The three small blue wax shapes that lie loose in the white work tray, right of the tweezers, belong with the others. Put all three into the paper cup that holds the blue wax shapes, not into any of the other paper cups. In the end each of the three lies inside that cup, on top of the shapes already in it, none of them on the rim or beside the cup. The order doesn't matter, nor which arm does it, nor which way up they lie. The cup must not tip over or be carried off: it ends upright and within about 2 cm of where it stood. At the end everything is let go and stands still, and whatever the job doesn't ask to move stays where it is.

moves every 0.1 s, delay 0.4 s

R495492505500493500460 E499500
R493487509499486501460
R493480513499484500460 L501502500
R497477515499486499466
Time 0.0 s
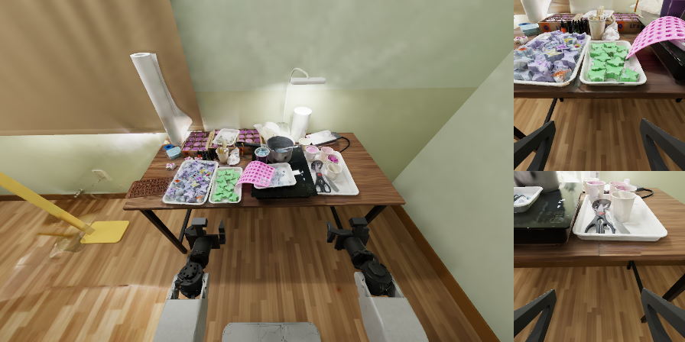C546 R580656328500535594600500500089e577648169 L453653326498532595600500502089e461647166 E500547

R494478515498486499482
R493479515498485499495
R494480516498485499500
R494481517497486498500
R493482519496487498500
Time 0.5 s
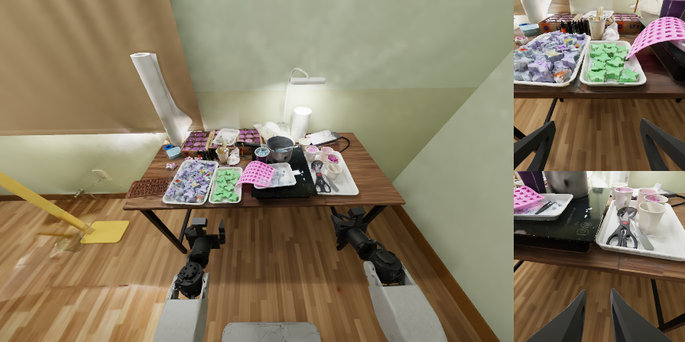C546 R573647333476538589597502525019e590649178 L453652326498532595600500502089e461647166 E500547

R491483521496487498500
R489485522495487497500
R491487522495488496500e541488549
R491488523495488496500e541484550
R491490524494488495500
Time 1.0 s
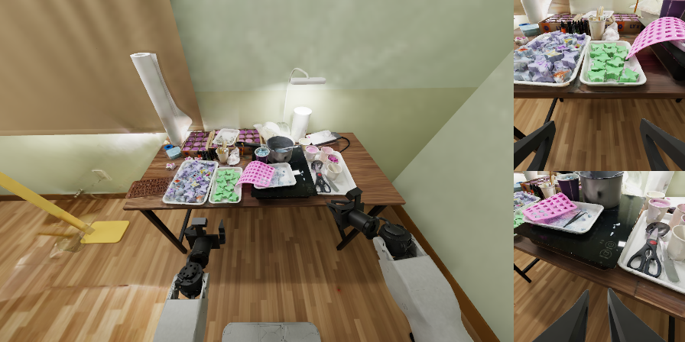C546 R565637341453544576586503552020e608648198 L453652326498532595600500502089e461647166 E500547

R492492525494488495500
R490492526494488495500e530477555
R489495527494489493500e530472557
R490496529493489492500e527469559
R489496530493488491500e523466563
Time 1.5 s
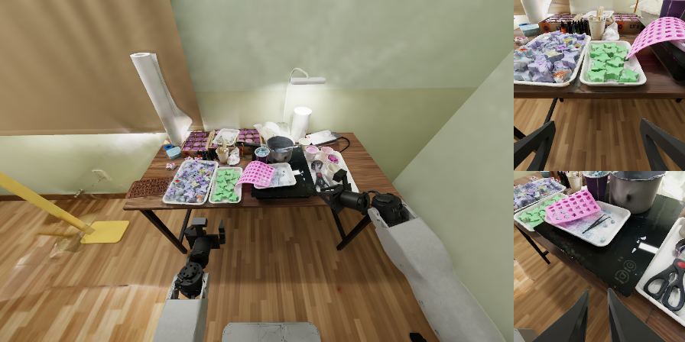C546 R556634350440554559572504569020e623641221 L453652326498532595600500502089e461647166 E500547

R488496532492487490500e520462567
R487497534491486488500e520453572
R486497537491486486500e522442579
R485498539490485483500e520431585
R484499542490484481500e515423591
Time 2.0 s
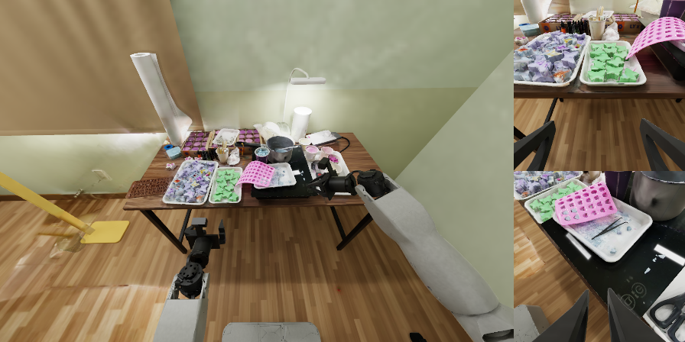C546 R549634358438564545562505579020e630633240 L453652326498532595600500502089e461647166 E500547

R485500544490484479500e510419593
R486502546489484477500e502417594
R487503548489483475500e495416595
R488505549489483473500e487414595
R490508551490483470500e480413595
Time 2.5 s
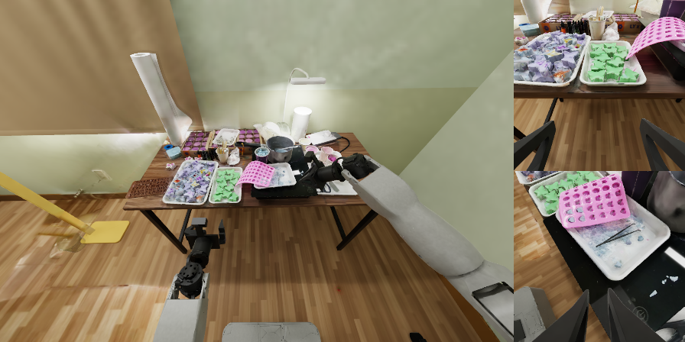C546 R542635364439572533551504586020e633622257 L453652326498532595600500502089e461647166 E500547

R490510553491482468500e472413595
R494507548492485472500e474421583
R494508546493485471500e469423579
R496508545494485471500e467427574
R499507543496487472500e466432567
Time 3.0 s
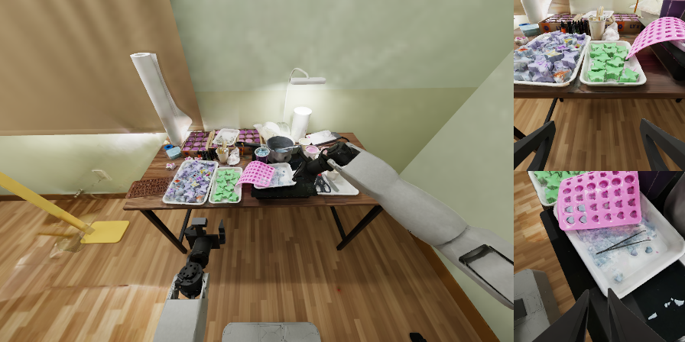C546 R537638369446582520541505591020e631610273 L453652326498532595600500502089e461647166 E500547

R500506539497488475500e467439559
R501504534498490477500e469446550
R502502530499491481500e472455541
R501500525500493484500e475464532
R499499520500495488500e479473524
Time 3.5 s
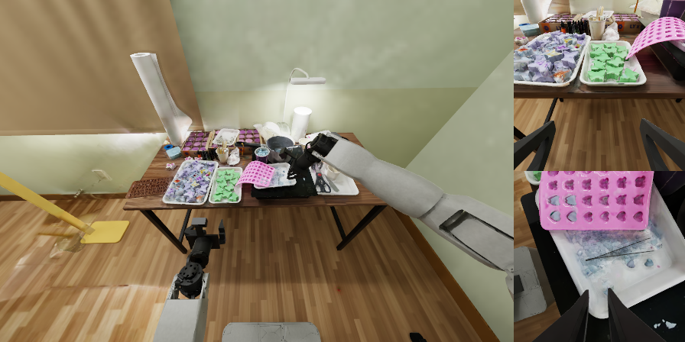C546 R533644376463592509530503595020e624596289 L453652326498532595600500502089e461647166 E500547

R496496514501496494500
R496495507
R498499502
R501502500
R501503499
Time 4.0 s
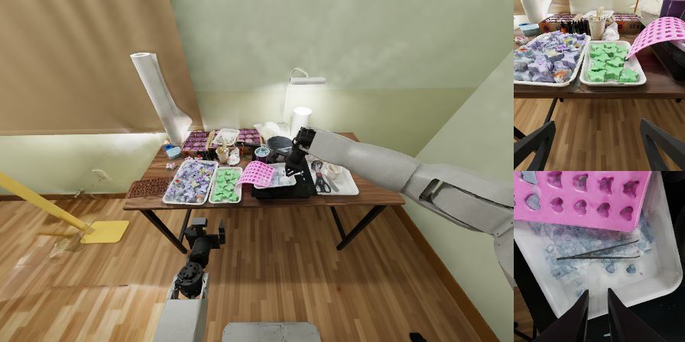C546 R533646384480598506522499598020e617585299 L453652326498532595600500502089e461647166 E500547

R501502500
R501502500
R501502500
R502502500
R501502500
R501502499
R500502499
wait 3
R499503501
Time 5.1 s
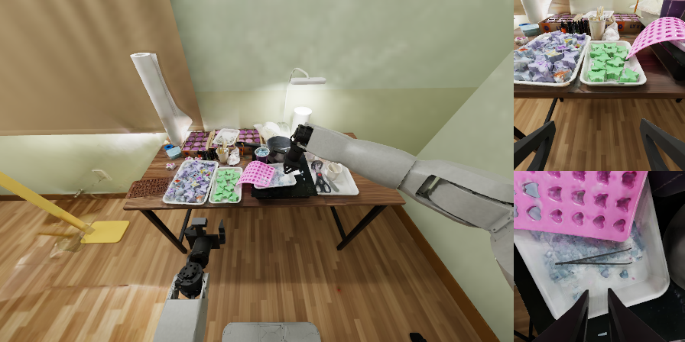C546 R532645384480598506521498598020e615584301 L453652326498532595600500502089e461647166 E500547

R498506503
R498506503
R495506503
R494506503
R494505503
R496505503
R497507503
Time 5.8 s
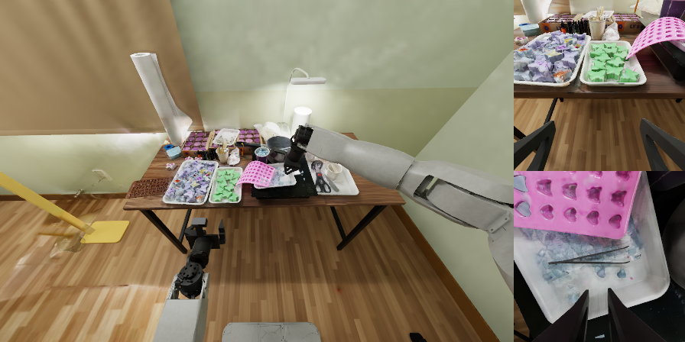C546 R532647386480598505521499598020e614585301 L453652326498532595600500502089e461647166 E500547

R498506503
R498507501e497497503
R498508500e498497502
R498506500
R500500500
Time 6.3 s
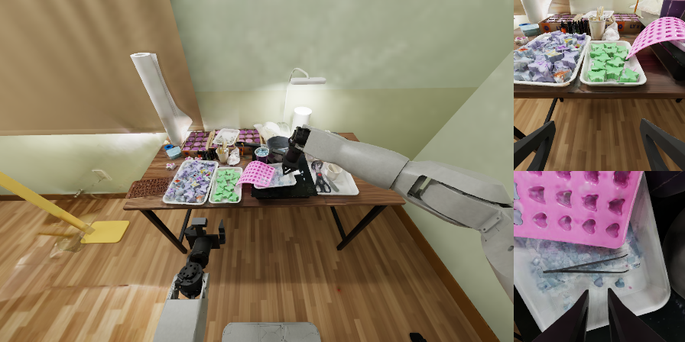C546 R531650387480598505521499598020e612586301 L453652326498532595600500502089e461647166 E500547

R500500500
hold
R499498501
hold
R497500502
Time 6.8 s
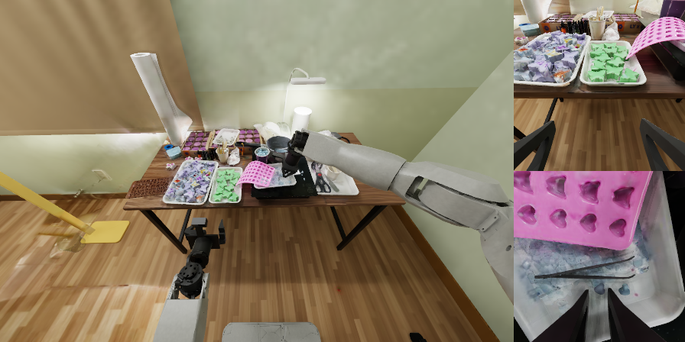C546 R531653386481598505521499598020e612586302 L453652326498532595600500502089e461647166 E500547

R495501504
R495502503
R496502502
R497503500
R498504500
R498504500
R498503500
R499502499e499497502
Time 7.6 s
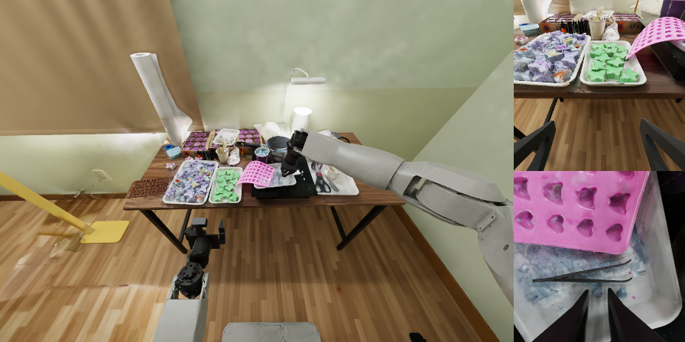C546 R530653387481598506521498598020e611586302 L453652326498532595600500502089e461647166 E500547

R499502499e499497502
R500500500
R500500500
hold
hold
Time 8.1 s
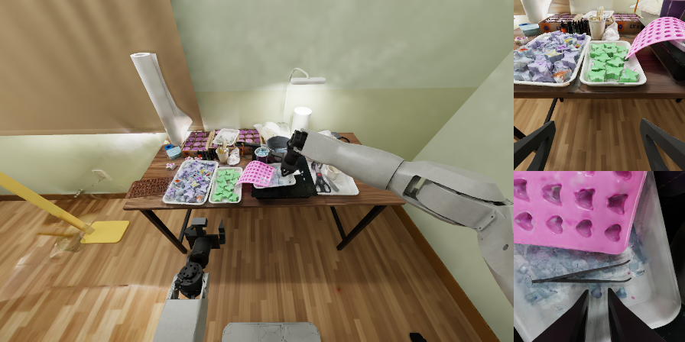C546 R530653388480598506521498598020e611586302 L453652326498532595600500502089e461647166 E500547

R500500500500500500485
R500500500500500500485
R500500501501500500495
hold
hold
hold
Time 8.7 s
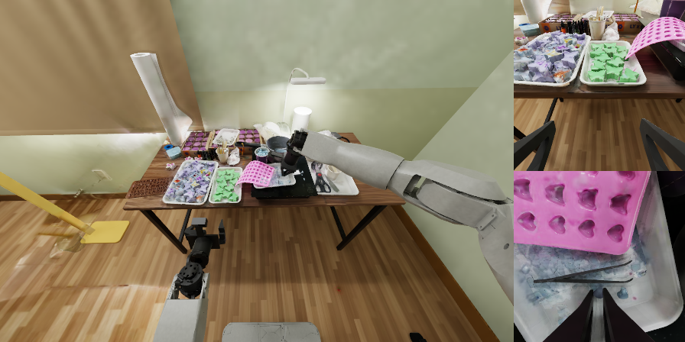C546 R530653387480598505521499598009e611585302 L453652326498532595600500502089e461647166 E500547

R501491500
R501481500
R496461504
R493444511
R487446519
R482457522
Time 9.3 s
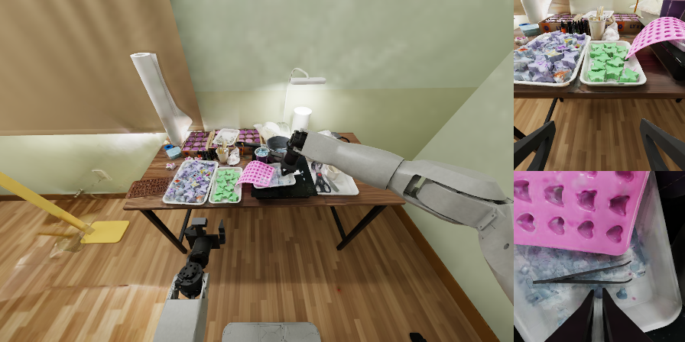C546 R529653386480598505520499598009e610583303 L453652326498532595600500502089e461647166 E500547

R481476514
R486490506
R494498502
R498499501
hold
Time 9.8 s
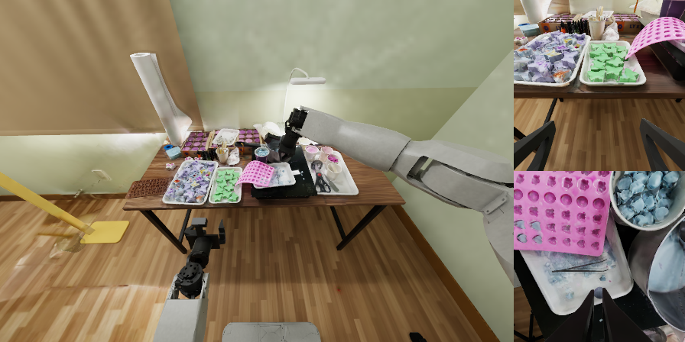C546 R523631394479598507521498598009e607574307 L453652326498532595600500502089e461647166 E500547

R501499501
R502499501
hold
R489497510501501499492
R477494519503501499492
R476493516504500499492
R469493514504498500492
R470495518504499499492
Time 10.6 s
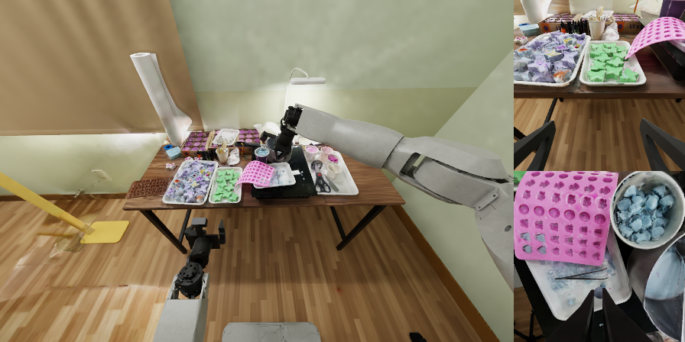C546 R522632394480598506521499598009e602573309 L453652326498532595600500502089e461647166 E500547

R472496521504500499492
R474495515503499500492
R480501511
R486507509502499499492
R491509507
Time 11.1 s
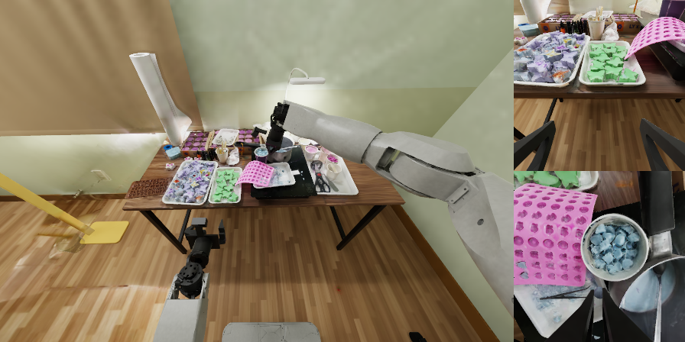C546 R511631404482598512523492597009e590573312 L453652326498532595600500502089e461647166 E500547

R492508505
R492508503501500500492
R493507502
R496508500
R496508500
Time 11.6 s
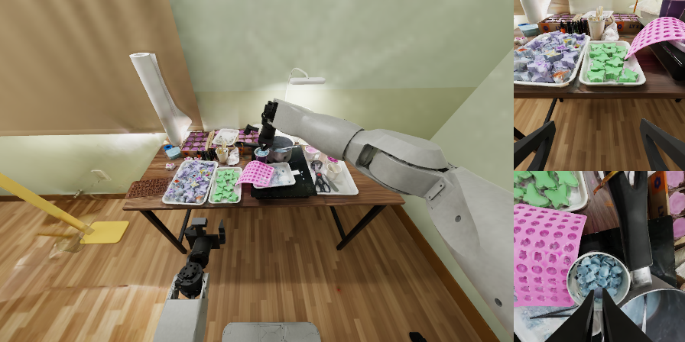C546 R504631409482597515521489597009e580573314 L453652326498532595600500502089e461647166 E500547

R497508501
R498506500
R498504499e501497501
R498502499e501496501
hold
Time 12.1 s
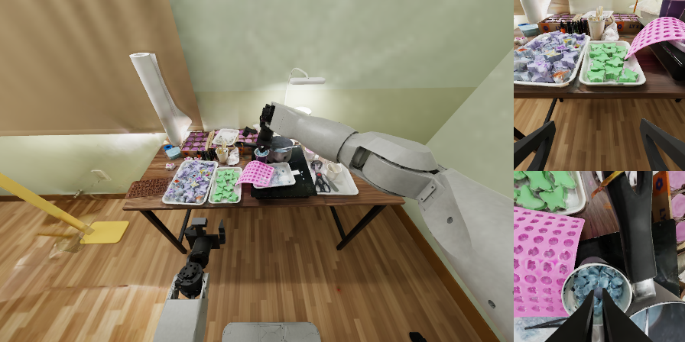C546 R503635410483597516522488597009e577574314 L453652326498532595600500502089e461647166 E500547

R498497501
R499497501
R498497501
R498498500
R498498500
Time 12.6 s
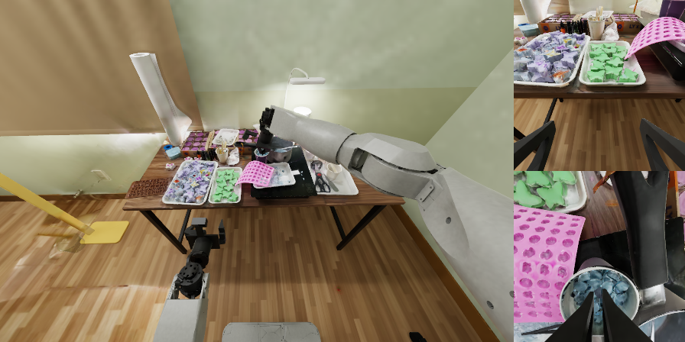C546 R503637409483597516522488597009e577574314 L453652326498532595600500502089e461647166 E500547

R498498500
R499498501
R499498501
R498498500
R498498500
R498498501
R499498501
R498498500
R498498500
R499498500
R499498500
R499498501
R499498501
R499498501
R498498500
R498498500
R499498500
R499498501501500500514
R499498501501500500513
R499498501500500500510
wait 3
R502487496
R506475492
R517475485500498500500
R530481482500498500500
R536490479498499499500
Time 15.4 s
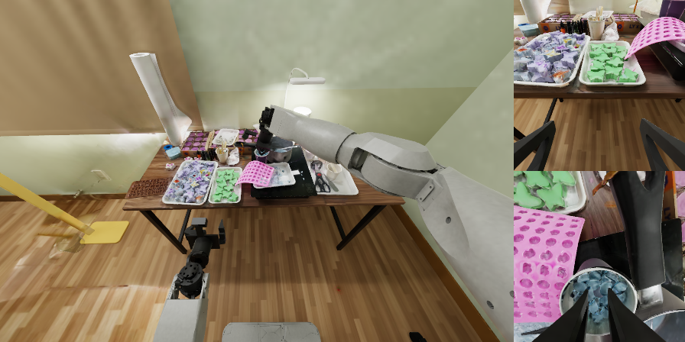C546 R502636409483597516522488597020e579573314 L453652326498532595600500502089e461647166 E500547

R537497478497500498500
R533500475498499498500
R531501473498498499500
R521501484
R523501485499500499500
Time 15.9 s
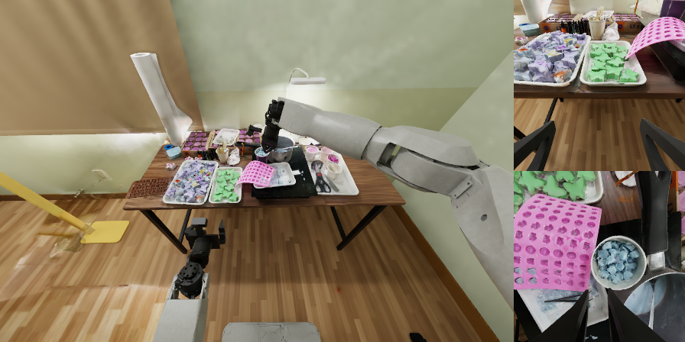C546 R512627399483598513518490598020e594569312 L453652326498532595600500502089e461647166 E500547

R526501481499499498500
R528501472498497499500
R523500486
R523507488499500499500
R524515483498499498500
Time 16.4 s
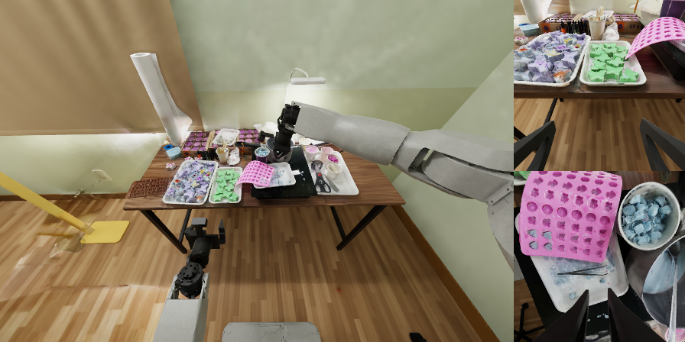C546 R522628387484598510513492599020e609568308 L453652326498532595600500502089e461647166 E500547

R523519476497497498500
R519526484
R513531492
R508531496
R504526495
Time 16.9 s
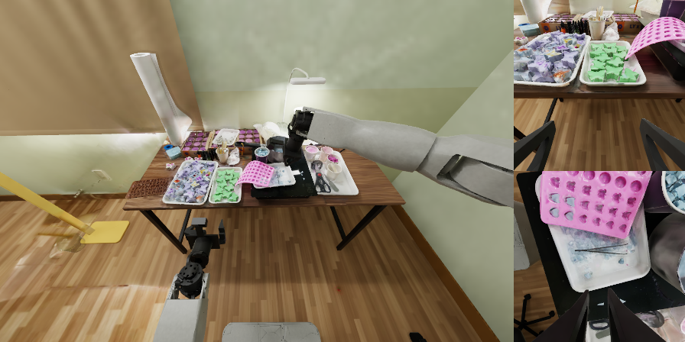C546 R532631378486599507509495599020e619569303 L453652326498532595600500502089e461647166 E500547

R503519496
R503515498
R502513499
R501512500
R502511500
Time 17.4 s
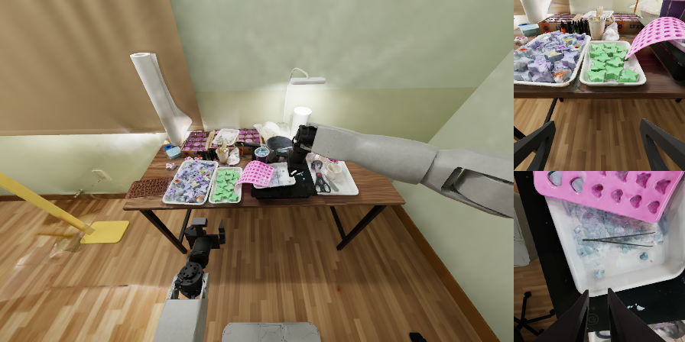C546 R536642376487599506510495599020e622574300 L453652326498532595600500502089e461647166 E500547

R500510499
R499510499
R499510499e498511498
R500507499e498509498
R500506498
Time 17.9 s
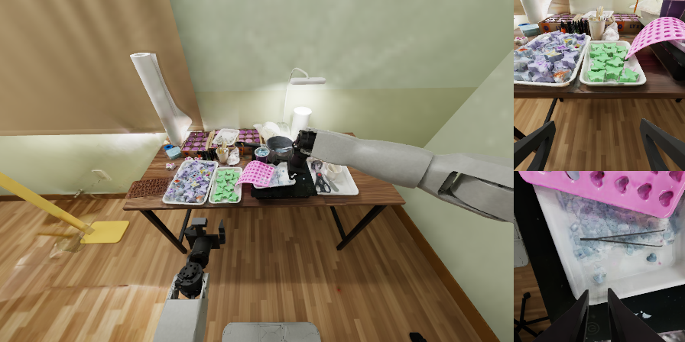C546 R537647376487599506510495599020e622576300 L453652326498532595600500502089e461647166 E500547

R500503498
hold
hold
hold
hold
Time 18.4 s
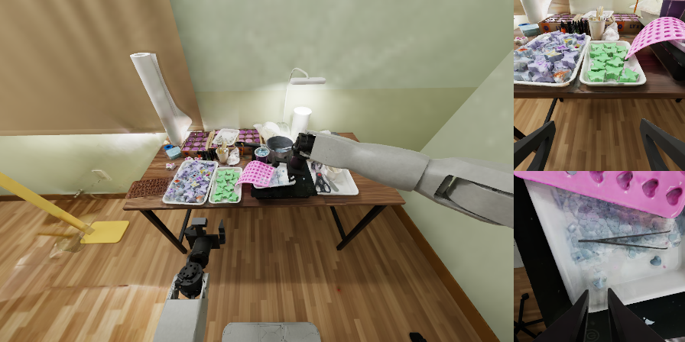C546 R537649376487599506510495599020e621579299 L453652326498532595600500502089e461647166 E500547

R498504500
R496506500
R495507499
R496508499
R498508500
R499508500
R499507500
R499507499
R499507500
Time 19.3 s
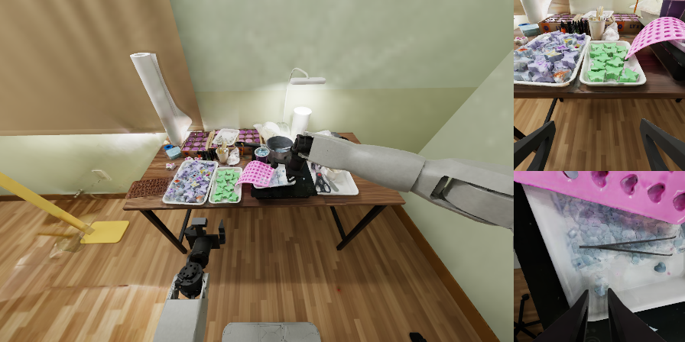C546 R535651376487599506510495599020e621580299 L453652326498532595600500502089e461647166 E500547

R500507500
R500505500
R500504499
R500504499
R499504499
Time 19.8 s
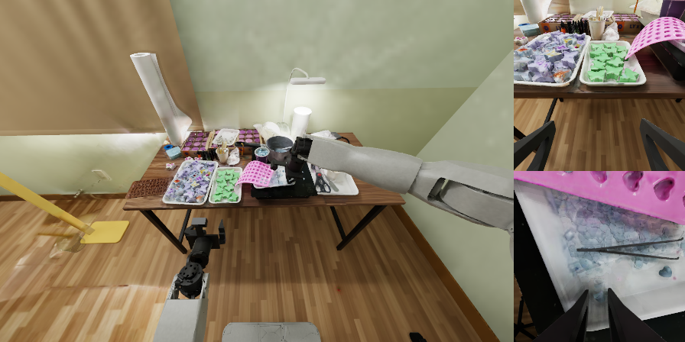C546 R535653376487599506510495599020e620581299 L453652326498532595600500502089e461647166 E500547

R500500500
hold
hold
hold
R500500500500500500485
R500499500500500500485
R500499501500500500495
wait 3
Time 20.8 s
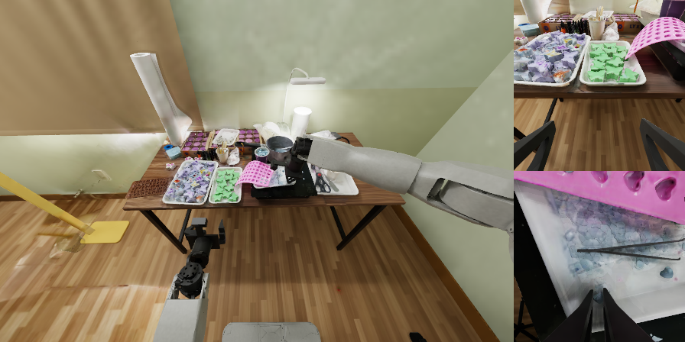C546 R535653376487599506510496599010e620580299 L453652326498532595600500502089e461647166 E500547

R500492500
R500486500
R499471503
R497457506
R489453516
R483456523
R483472519
R485484511
R490492506
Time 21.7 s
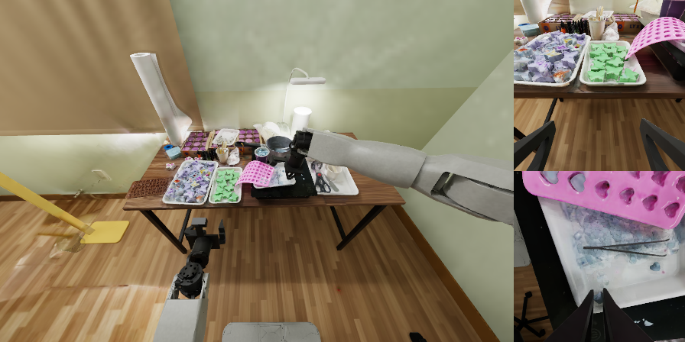C546 R534642377487599504509497600010e619576301 L453652326498532595600500502089e461647166 E500547

R494496504
R496496505
R496496503
R495494504
R495493504
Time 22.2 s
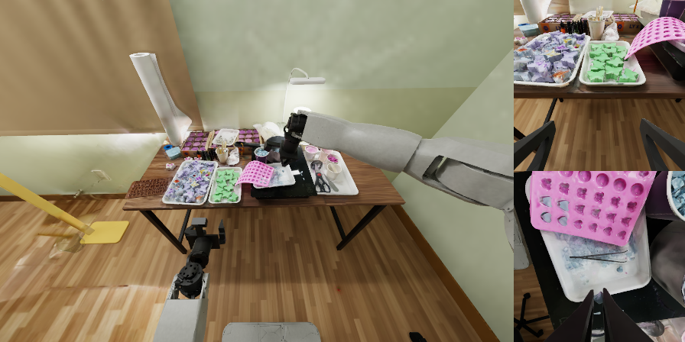C546 R528634384487599506510495599010e613570306 L453652326498532595600500502089e461647166 E500547

R496494504
R497496502
R498497501
R499498500
R500498500
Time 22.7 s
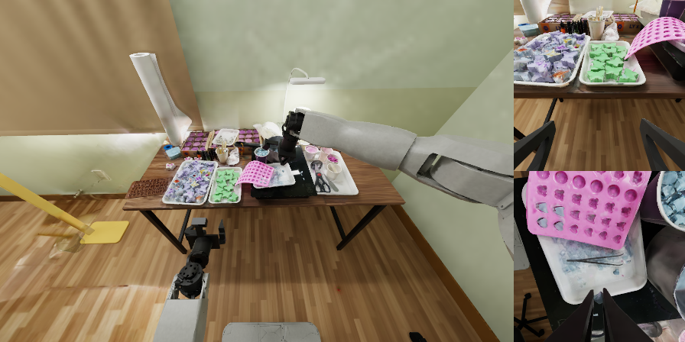C546 R526632386487599506510496599010e611570307 L453652326498532595600500502089e461647166 E500547

R500498500
R500498499
R500498500
hold
R491497510501500501491
R481494520502500502491
R472493525503500502491
R467492526504499502491
R471493522503499502491
R472496521502499502491
